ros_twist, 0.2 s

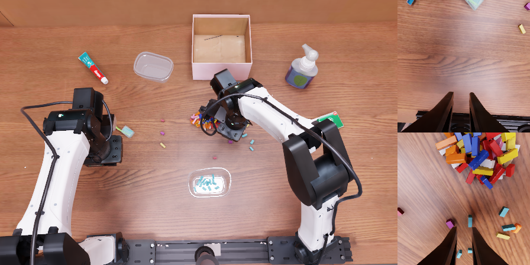R 337 -72 42, 0 0 -100, 87 -49 0, 16. L 230 260 140, -1 -1 -100, 4 -100 1, 19. Camera 24 31 909, 34 0 -94, -2 -100 0

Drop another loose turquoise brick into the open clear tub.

right_twist: {linear: {x: 0.002, y: -0.004, z: -0.007}, angular: {x: 0.00, y: 0.01, z: -0.01}}
right_gripper: {position: 0.016}
left_twist: {linear: {x: 0.000, y: 0.000, z: 0.000}, angular: {x: 0.00, y: 0.00, z: 0.00}}
left_gripper: {position: 0.020}
